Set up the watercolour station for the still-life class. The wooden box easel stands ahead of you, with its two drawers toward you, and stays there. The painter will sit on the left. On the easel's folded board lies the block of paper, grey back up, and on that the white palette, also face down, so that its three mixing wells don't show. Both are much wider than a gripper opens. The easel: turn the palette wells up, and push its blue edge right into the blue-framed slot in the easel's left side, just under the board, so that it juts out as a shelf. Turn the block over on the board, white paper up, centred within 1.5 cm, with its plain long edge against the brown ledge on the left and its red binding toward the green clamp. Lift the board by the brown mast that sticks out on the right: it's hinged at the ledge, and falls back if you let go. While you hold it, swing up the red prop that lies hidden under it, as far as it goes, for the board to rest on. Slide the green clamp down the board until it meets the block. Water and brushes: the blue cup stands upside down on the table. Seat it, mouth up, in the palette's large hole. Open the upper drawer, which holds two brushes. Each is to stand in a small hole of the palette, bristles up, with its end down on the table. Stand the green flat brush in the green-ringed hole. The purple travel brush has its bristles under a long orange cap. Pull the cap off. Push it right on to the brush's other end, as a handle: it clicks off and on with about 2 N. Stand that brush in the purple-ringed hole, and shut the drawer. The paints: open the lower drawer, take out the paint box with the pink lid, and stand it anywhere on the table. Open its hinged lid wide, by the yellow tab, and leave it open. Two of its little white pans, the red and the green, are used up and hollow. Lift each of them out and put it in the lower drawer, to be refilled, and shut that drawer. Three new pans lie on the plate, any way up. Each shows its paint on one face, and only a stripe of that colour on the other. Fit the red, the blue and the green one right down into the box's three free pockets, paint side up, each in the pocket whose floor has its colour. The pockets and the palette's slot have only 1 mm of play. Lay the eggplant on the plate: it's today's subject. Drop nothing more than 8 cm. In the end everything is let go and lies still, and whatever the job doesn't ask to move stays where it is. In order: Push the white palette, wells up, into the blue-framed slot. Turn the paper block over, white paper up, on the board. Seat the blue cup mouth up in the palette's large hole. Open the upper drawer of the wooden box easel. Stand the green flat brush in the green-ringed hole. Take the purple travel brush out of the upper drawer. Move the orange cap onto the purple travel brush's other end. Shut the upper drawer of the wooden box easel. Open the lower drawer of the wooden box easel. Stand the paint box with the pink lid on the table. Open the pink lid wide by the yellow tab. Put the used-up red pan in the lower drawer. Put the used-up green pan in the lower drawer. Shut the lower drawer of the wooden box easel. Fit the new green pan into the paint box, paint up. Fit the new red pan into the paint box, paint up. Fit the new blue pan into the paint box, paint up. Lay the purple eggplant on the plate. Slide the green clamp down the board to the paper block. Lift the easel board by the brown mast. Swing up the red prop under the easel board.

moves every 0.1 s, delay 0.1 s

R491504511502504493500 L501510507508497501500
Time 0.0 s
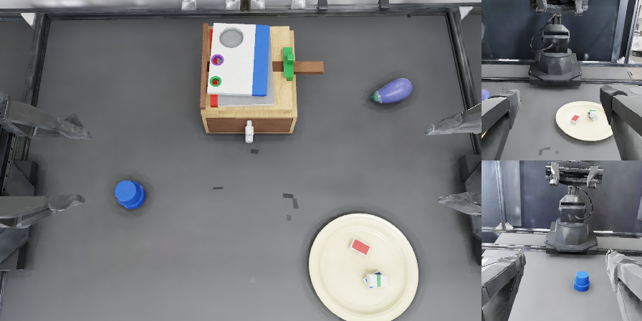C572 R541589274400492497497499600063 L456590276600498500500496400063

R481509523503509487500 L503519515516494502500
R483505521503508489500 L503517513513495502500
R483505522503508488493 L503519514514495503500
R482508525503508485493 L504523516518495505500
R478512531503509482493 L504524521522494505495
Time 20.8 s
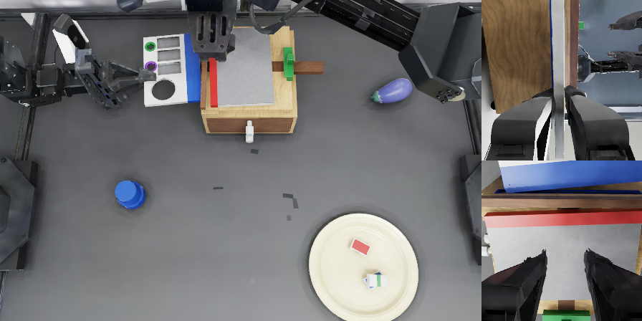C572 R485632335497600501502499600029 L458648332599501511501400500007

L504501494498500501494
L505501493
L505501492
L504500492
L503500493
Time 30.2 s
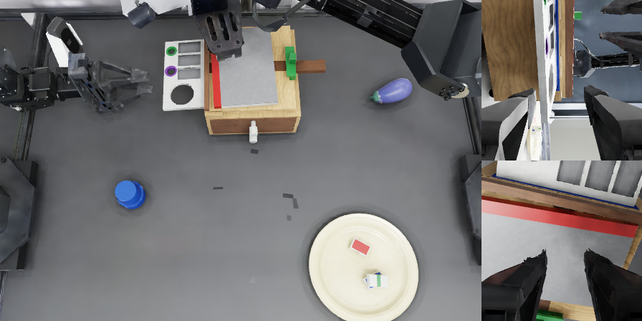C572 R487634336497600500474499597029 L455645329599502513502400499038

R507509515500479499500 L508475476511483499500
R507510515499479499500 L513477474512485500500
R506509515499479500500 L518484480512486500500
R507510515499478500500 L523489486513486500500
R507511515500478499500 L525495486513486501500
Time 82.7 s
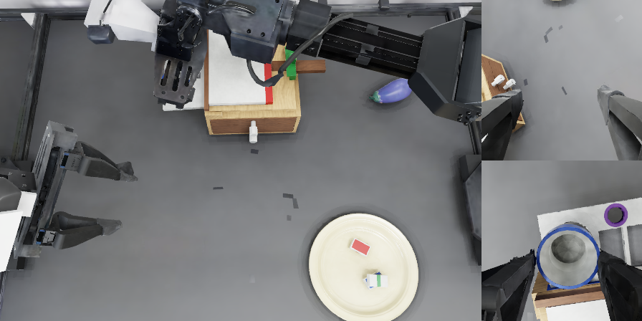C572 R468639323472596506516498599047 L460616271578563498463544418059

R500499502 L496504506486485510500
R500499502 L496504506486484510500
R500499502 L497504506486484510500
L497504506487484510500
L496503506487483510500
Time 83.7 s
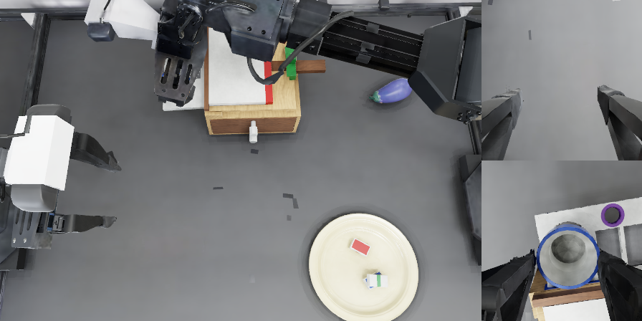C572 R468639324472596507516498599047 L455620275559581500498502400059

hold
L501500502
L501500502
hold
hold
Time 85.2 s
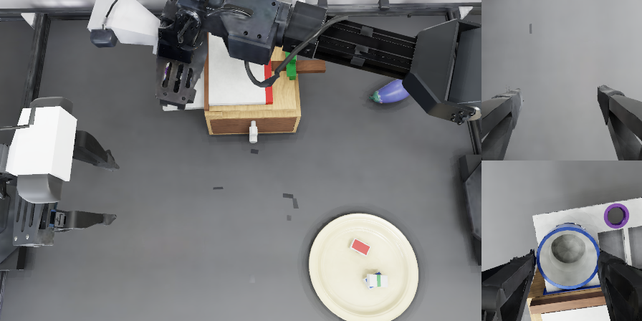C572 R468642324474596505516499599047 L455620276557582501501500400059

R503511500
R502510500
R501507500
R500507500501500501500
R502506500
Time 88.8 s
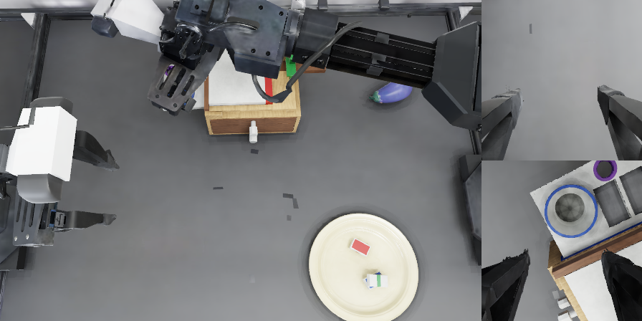C572 R475636319484597517550493587053 L455620276557582501501500400059

R518494484507520498495
R518494484508520499495
R518494484509520500500
R519495484510519501500
R519495484510519502500
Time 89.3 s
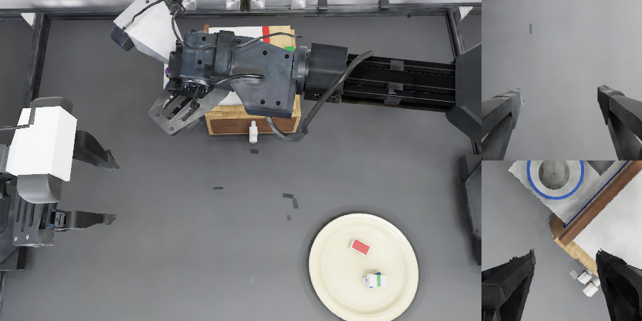C572 R481637313494595529573485567047 L455620276557582501501500400059

R519495484511518503495
R519496485512518504495
R519496485512517505493
R519496485513517506500
R519496485514516508495
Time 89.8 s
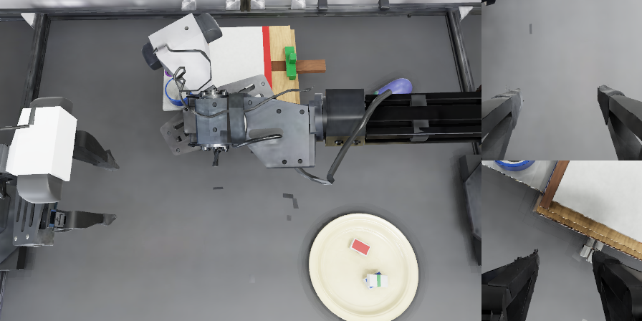C572 R488637307500590545591481538040 L455620276557582501501500400059

R520497485514515508500
R520497484514514509495
R520498485515513510500
R520509489515511509495
R519517492514508507500
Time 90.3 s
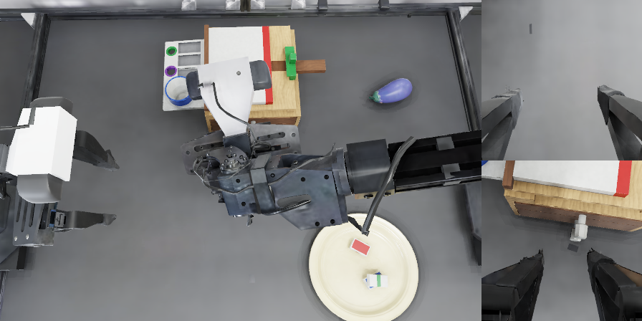C572 R496639300502578563599491508032 L455620276557582501501500400059

R515518496511505505500
R510516504507503503500
R505515508504501502500
R503514511503500501500
R504514511503500499500
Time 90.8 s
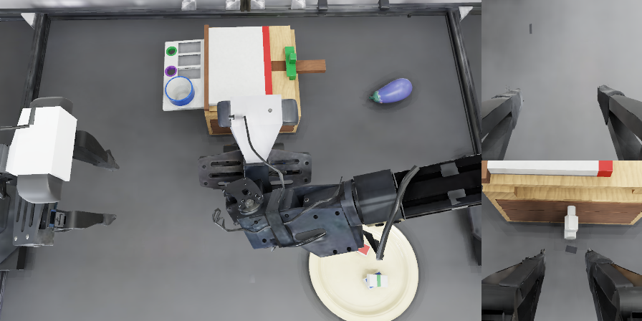C572 R498644300498573569600500503031 L455620276557582501501500400059

R505513512503501499500
R505513511
R505512510502501499500
R505512511
R505512510
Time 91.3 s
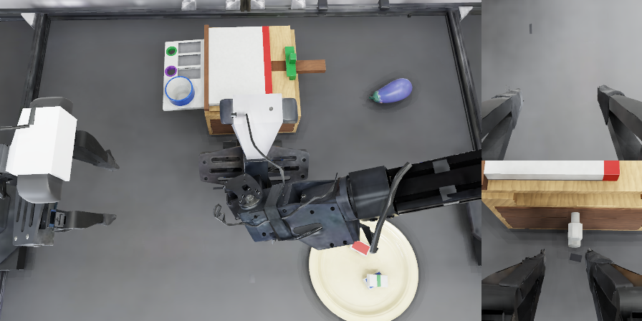C572 R497647303497572569600502502031 L455620276557582501501500400059

R506510508
R507508506
R506506504
R506506505
R506506505
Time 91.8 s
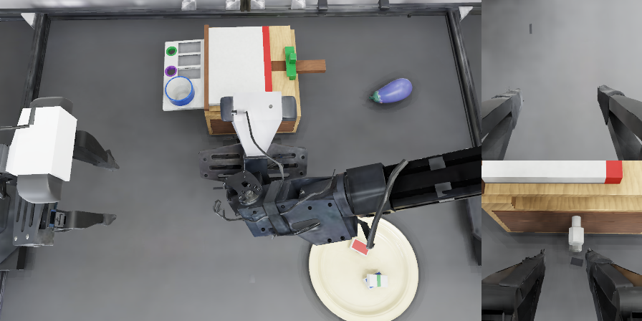C572 R498649304498572570600501502031 L455620276557582501501500400059

R505504504
R503502502
R502501501
hold
hold
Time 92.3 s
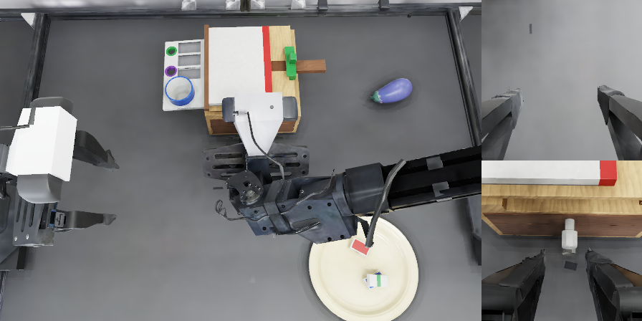C572 R499650305499571571600500502031 L455620276557582501501500400059

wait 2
R501506503
R503511506500501499500
R503514507
R502512506500500498500
R501510504
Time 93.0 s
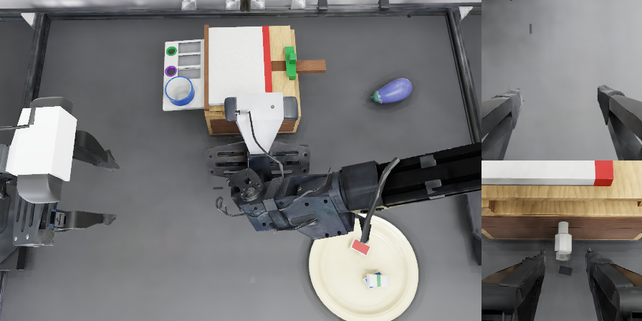C572 R500654307501571571600498500031 L455620276557582501501500400059

R500506502
R498503504500499500500
R496501505500499502500
R495500507
R495500507500500503500
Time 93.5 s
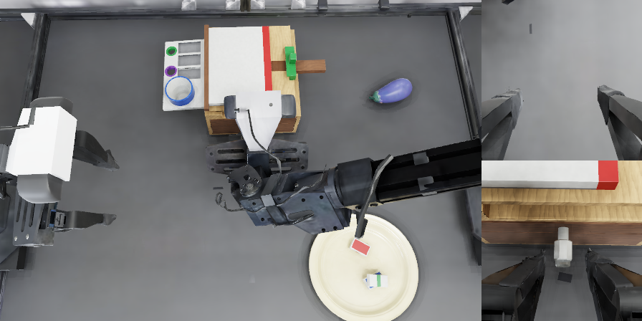C572 R500655309501571571600498501031 L455620276557582501501500400059

R496499504
R497499502
R498499500
R498499499
R498499499
R498499499
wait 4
R499499499500499500469
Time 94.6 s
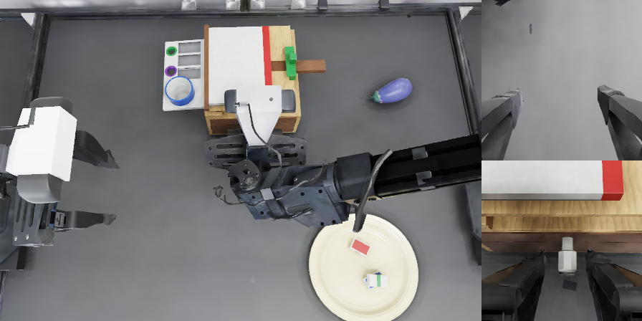C572 R499655310499571571600500500031 L455620276557582501501500400059

R499499499500500500469
R500500500500500500483
R500499500500500500489
R500499500500500500489
R500499500500500500489
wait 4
R499500495
R497502490
R497501478
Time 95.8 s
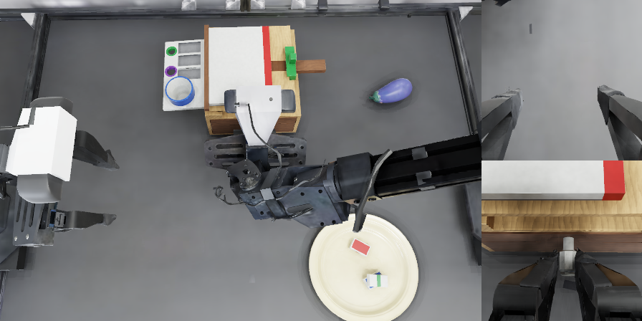C572 R499655310500571571600500500012 L455620276557582501501500400059

R497501467
R498502458
R496501456
R497502470
R497502472
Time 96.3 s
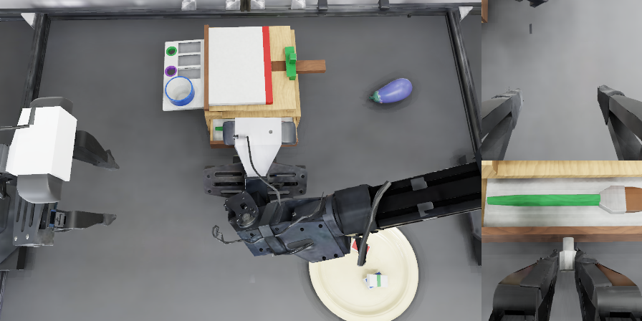C572 R499655298501571571600500499012 L455620276557582501501500400059

R497502473
R497502471
R497502478
R497501481
R499501483
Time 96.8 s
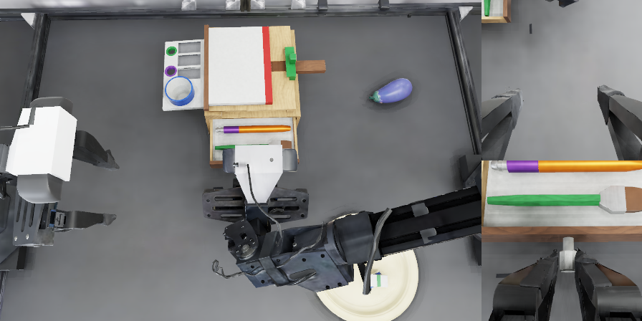C572 R499655290501570571600500499012 L455620276557582501501500400059

R499501482
R500501483
R500500485
R500500485
R501500486
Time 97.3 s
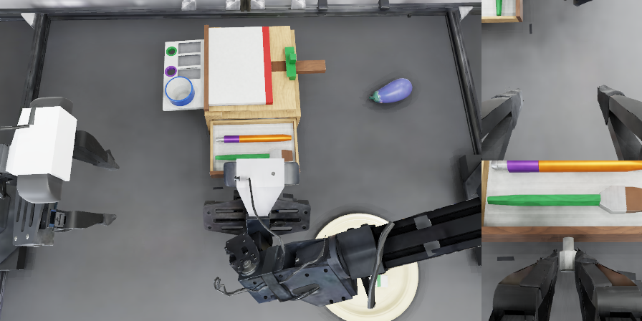C572 R499655286500571571600500499012 L455620276557582501501500400059

R500500487
R500500491
R500500493
R499500495
R499500495
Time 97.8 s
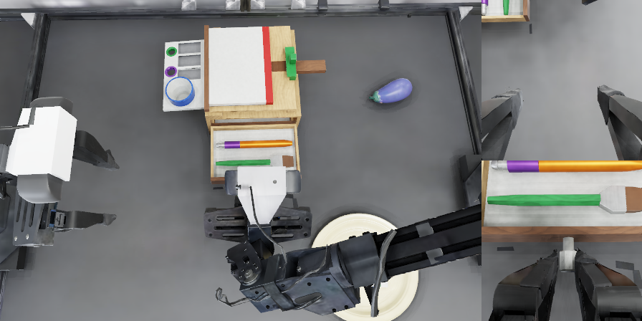C572 R500655284500571571600500500012 L455620276557582501501500400059

R499500495
R500500495
R500500496
hold
hold
hold
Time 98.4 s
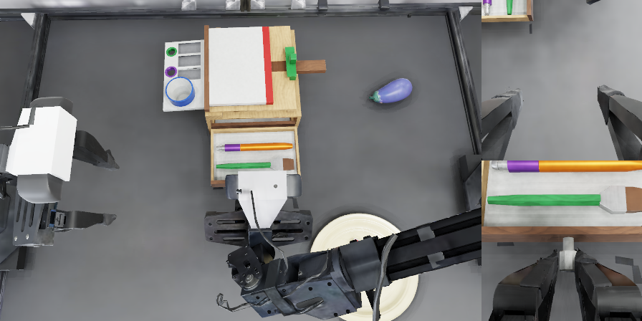C572 R500655283500571571600500500012 L455620276557582501501500400059

hold
R502487498500497500516
R505474496499495500516
R507471503496488501513
R510477515493483501500
R510485524492480502500
R510486530492481503500
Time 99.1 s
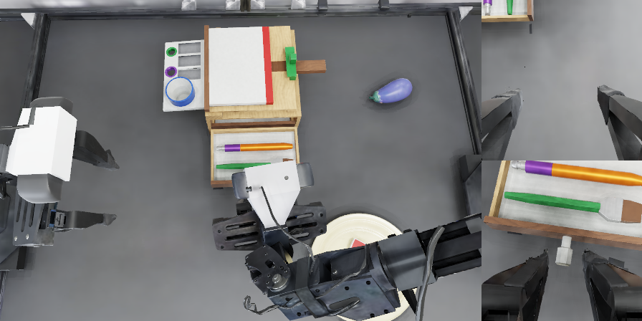C572 R501648282487574566598501518026 L455620276557582501501500400059

R511488531492481504500
R511489530493480505500
R512490530494480506500
R512491530495480507500
R513491531496481508500
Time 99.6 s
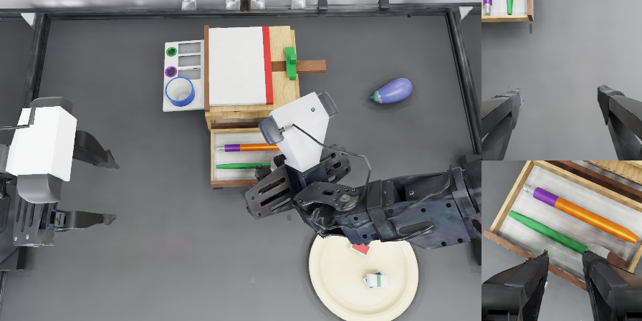C572 R504641293459577548585513552026 L455620276557582501501500400059

R513492531497481509500
R513492532499481510500
R514493532500481511500
R514494531501483511500 L514503504501499507500
R513494529502485511500 L527507508501499514500
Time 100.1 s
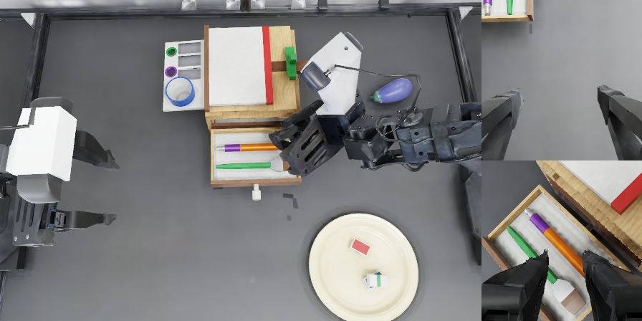C572 R508636303437570533564523573026 L455620276556583501501500400059

R511498522502489508500 L528507508501499514500
R509499522503490508500 L529509510501498515495
R507500525504489509500 L532510511501498516495
R507499525503492509500 L529509510501499514500
R508499525503495509500 L529509511500499513494
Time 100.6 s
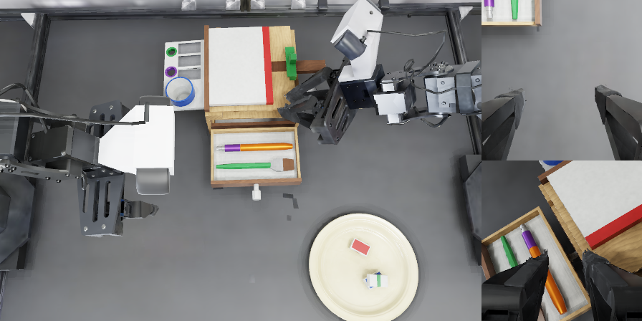C572 R510632313421557523543525587026 L468625279535593503504502400055

R510500523504494509500 L532508512500499514495
R511500523504494510500 L534510514500499515500
R512503525504495510500 L536510514500500513493
R511504523504495509500 L536510514499500512495
R511503523504495509500 L537509514499500511500
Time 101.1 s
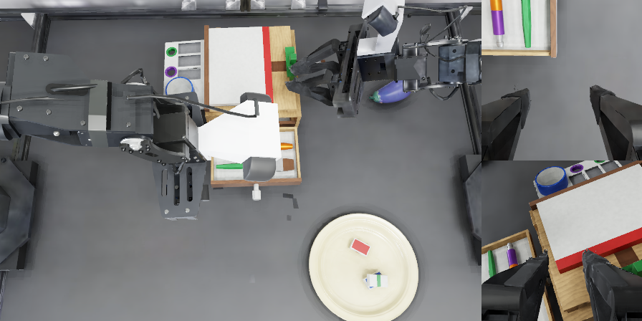C572 R512628322410540517527520594026 L484632285512599503504503400044

R510505518502497507500 L526505509499500508500
R510505519502497507500 L527504509500500507495
R509504520503497508500 L531503510500500506495
R510502524505497510500 L535506513499500507493
R508502520503499508500 L526501511499500505500
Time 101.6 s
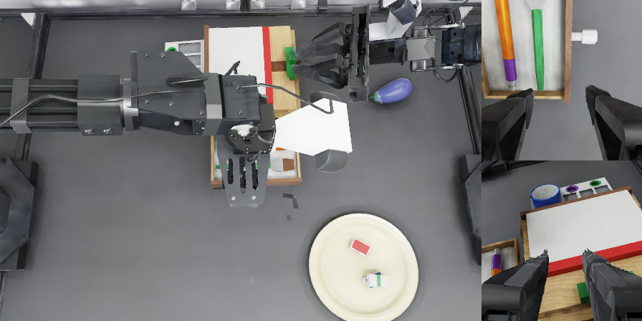C572 R515628329405528512516513598026 L498638289497600502504502400038

R507501521503499509500 L525502511500500503492
R506500522504498510500 L526501510500501501494
R507500523504498511500 L525502509500501501500
R508500522503500509500 L521499508
R506500516501501507500 L515495506
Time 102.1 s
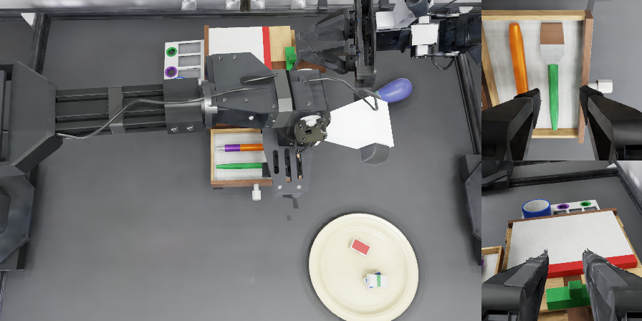C572 R516627335401515508509507599026 L509644293491600501503501400031

R507500515501501507500 L507496504500500499500
R508499514502500507500 L503498502
R509499515502501507500 L500499502
R508499514501501506500 L500498502
R508500513501501506500 L499499502
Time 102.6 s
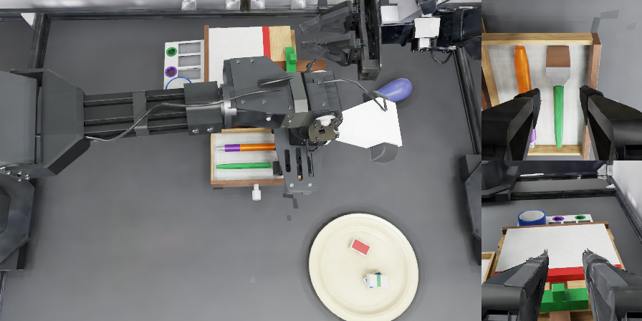C572 R517626337400507505505503600026 L511647294491600501503501400031

R508500513501501506500 L498499501
R508500513501502506500 L497500501
R508501512500502505500 L498498501
R507501510500502503500 L498495501
R506501509499503502500 L498493501
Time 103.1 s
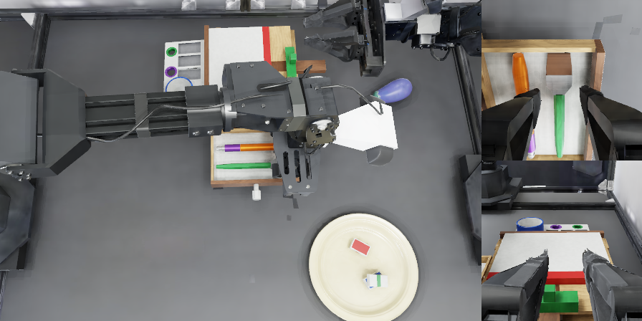C572 R519626339400501502502500600026 L511650294491600501503501400031

R505500509499503502500 L498492501
R505501508499503501500 L498491501
R505502508499503501500 L499491501
R504502507499503501500 L500491501
R503501504 L501491500
